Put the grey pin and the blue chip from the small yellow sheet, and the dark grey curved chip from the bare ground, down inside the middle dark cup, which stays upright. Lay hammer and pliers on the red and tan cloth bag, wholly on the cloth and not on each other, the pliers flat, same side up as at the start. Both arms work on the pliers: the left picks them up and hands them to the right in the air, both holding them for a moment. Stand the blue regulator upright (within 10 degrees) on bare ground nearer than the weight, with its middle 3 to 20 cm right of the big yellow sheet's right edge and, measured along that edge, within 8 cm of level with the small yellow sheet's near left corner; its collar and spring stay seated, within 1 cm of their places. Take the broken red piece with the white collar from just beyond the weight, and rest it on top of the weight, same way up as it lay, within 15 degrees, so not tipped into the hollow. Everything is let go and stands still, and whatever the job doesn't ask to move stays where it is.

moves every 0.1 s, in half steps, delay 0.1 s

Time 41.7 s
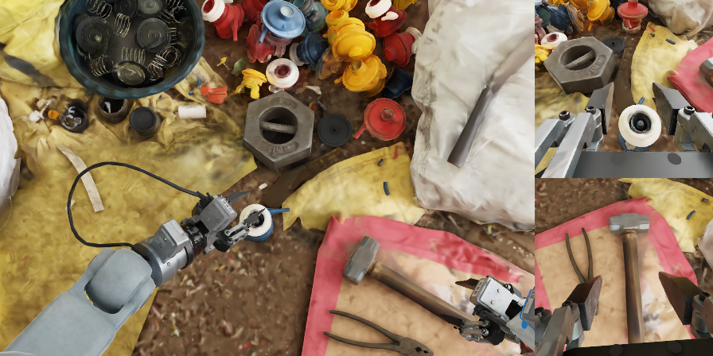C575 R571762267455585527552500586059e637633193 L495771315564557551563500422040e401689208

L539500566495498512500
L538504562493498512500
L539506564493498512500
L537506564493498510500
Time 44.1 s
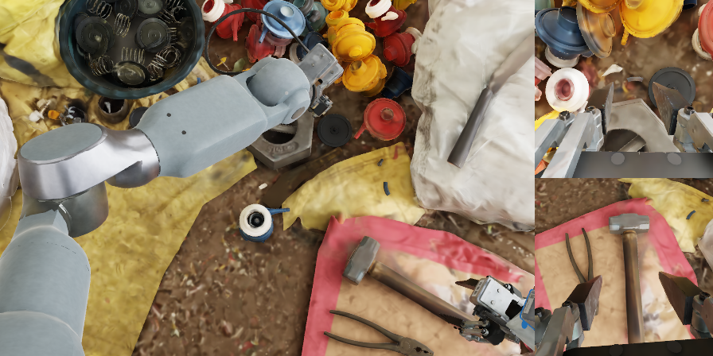C575 R571762267455585527552500586059e637633193 L525787370528589535568507427040e437678295

L503512503e510488514
L502514501e513484515
L500514506
L501508504
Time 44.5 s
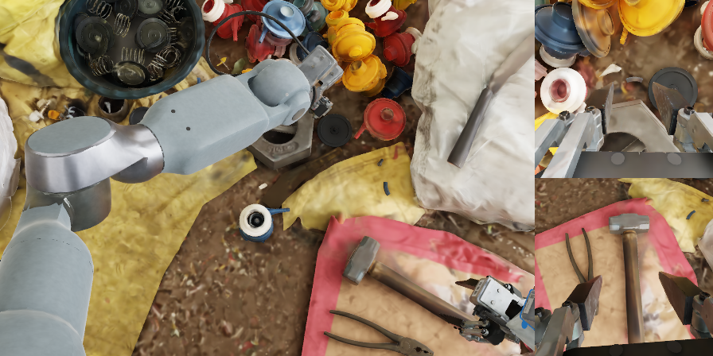C575 R571762267455585527552500586059e637633193 L525789370528589535568507427040e439677296

hold
hold
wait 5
L502510501
L505520503498500499500
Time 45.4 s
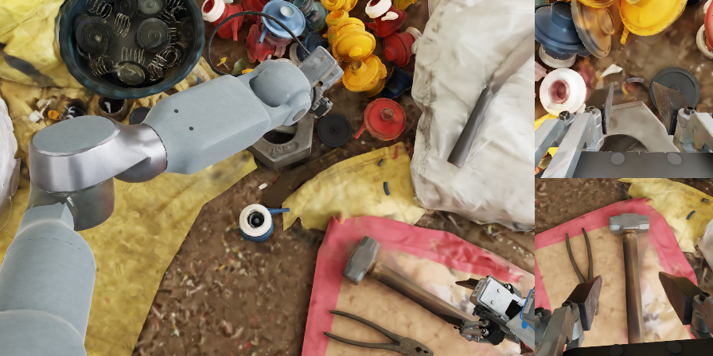C575 R571762267455585527552500586059e637633193 L526791370529589535567507426040e442678296

L505536505
L502542508
L497534505
L493530504e526498503
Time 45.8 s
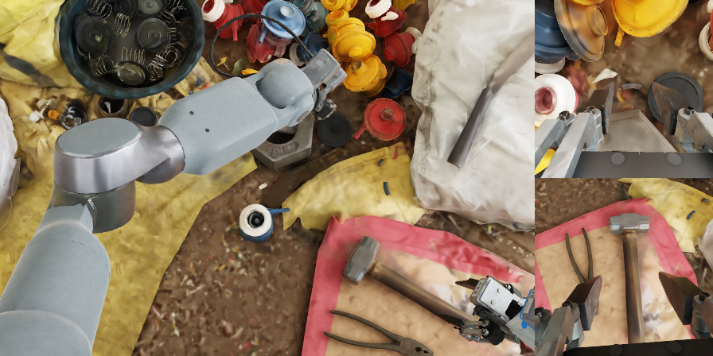C575 R571762267455585527552500586059e637633193 L528797371530589534567506426040e448678296

L495528504e526496503
L497524503
L497520503
L497518503
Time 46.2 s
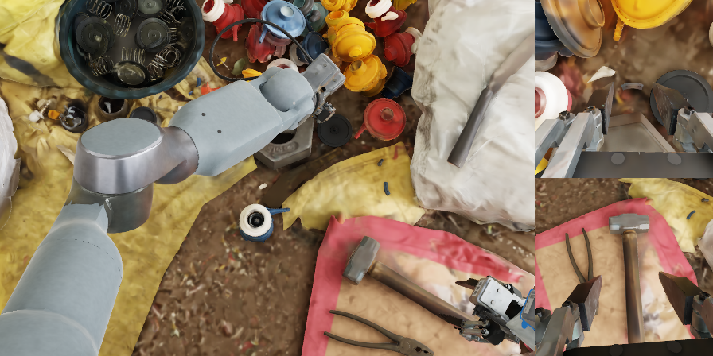C575 R571762267455585527552500586059e637633193 L528801372529589534567506426040e452678296

L496514499
L496514499
L498516499
L499518498
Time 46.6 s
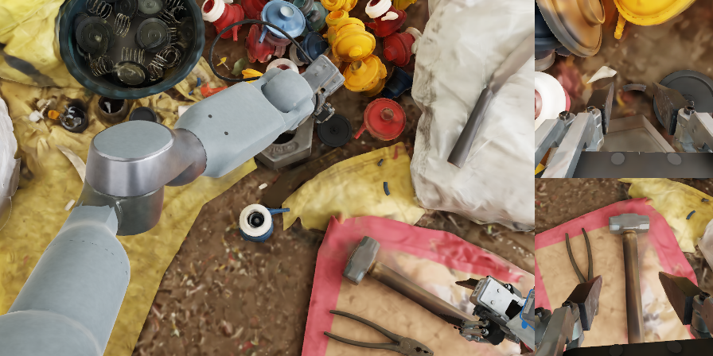C575 R571762267455585527552500586059e637633193 L528803372529589534567506426040e456679295

L498514499
L496508499
L496504499
L497502497
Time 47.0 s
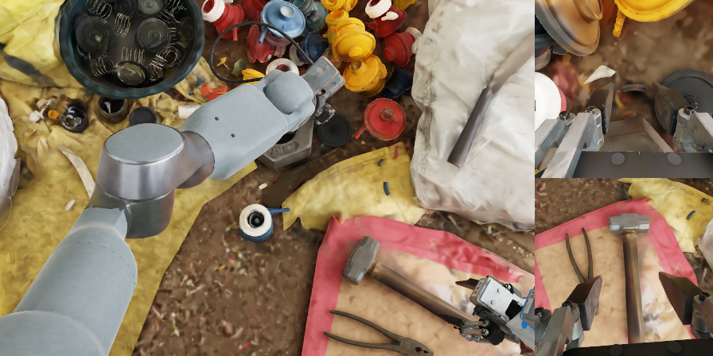C575 R571762267455585527552500586059e637633193 L528804373529589534567506426040e458679294

L499502496
hold
hold
hold
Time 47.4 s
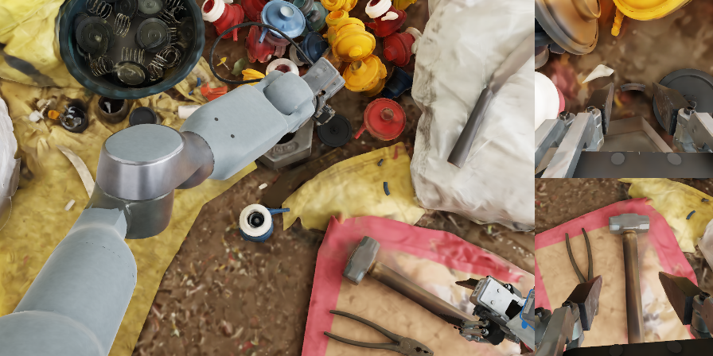C575 R571762267455585527552500586059e637633193 L528805372529589534567506426040e458680294

hold
L497506503
L497512505
L497512505
L497508503
L497506503
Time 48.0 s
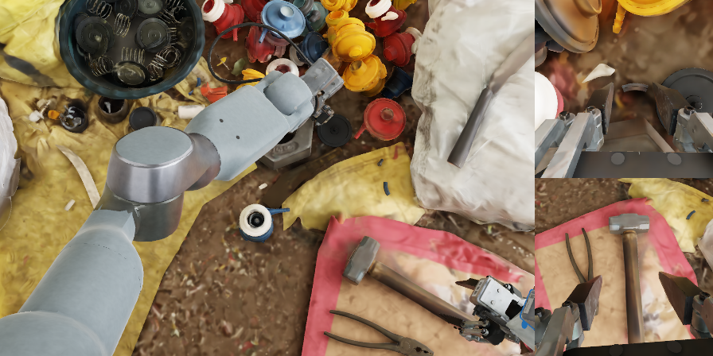C575 R571762267455585527552500586059e637633193 L527806373529589534568506426040e461680293

L500506500
L502506499
L500500500
L500500500
